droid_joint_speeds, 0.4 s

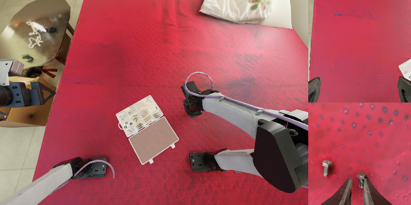R joints 18 98 49 -39 12 92, 271 -258 16, 11 -18 -98, -96 -28 -6, 14. L joints 13 75 91 -79 6 11, 277 360 302, 46 1 -89, 2 -100 0, 90. Camera 108 -32 633, 34 -2 -94, -5 -100 0

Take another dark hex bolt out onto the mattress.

[0.01, -0.20, -0.07, 0.01, 0.00, -0.01, 0.85, 0.00, 0.00, 0.00, 0.00, 0.00, 0.00, 0.00]
